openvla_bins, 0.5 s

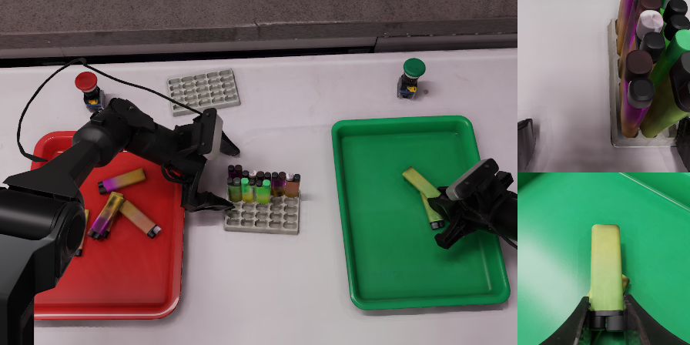R 292 40 917, -49 -18 85, 74 -61 29, 22. L -50 9 939, 71 37 60, -7 88 -46, 100. Camera 871, 0 -43 -90

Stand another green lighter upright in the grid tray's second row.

127 120 111 134 136 120 27 128 128 128 128 128 128 255
